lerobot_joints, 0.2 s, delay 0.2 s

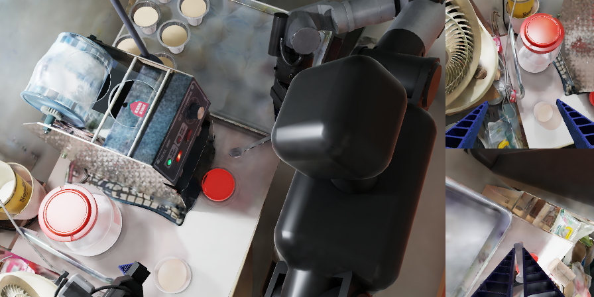R joints 16 -70 5 -130 -92 68 77, 145 -201 79, -17 53 -83, -56 64 53, 13. L joints 35 91 60 -136 92 67 64, 352 322 314, 58 -15 -80, -25 -97 0, 103. Camera 139 238 1221, 11 -28 -95, -93 -36 0
{"right_j1.pos": 15.9, "right_j2.pos": -69.6, "right_j3.pos": 4.8, "right_j4.pos": -130.3, "right_j5.pos": -92.0, "right_j6.pos": 68.3, "right_j7.pos": 76.9, "right_grip.pos": 13, "left_j1.pos": 35.1, "left_j2.pos": 91.0, "left_j3.pos": 60.1, "left_j4.pos": -136.0, "left_j5.pos": 91.7, "left_j6.pos": 66.5, "left_j7.pos": 63.7, "left_grip.pos": 100}

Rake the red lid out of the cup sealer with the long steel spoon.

{"right_j1.pos": 20.4, "right_j2.pos": -73.0, "right_j3.pos": -1.5, "right_j4.pos": -127.8, "right_j5.pos": -92.9, "right_j6.pos": 68.4, "right_j7.pos": 68.9, "right_grip.pos": 0, "left_j1.pos": 35.1, "left_j2.pos": 91.0, "left_j3.pos": 60.1, "left_j4.pos": -136.0, "left_j5.pos": 91.7, "left_j6.pos": 66.5, "left_j7.pos": 63.7, "left_grip.pos": 100}
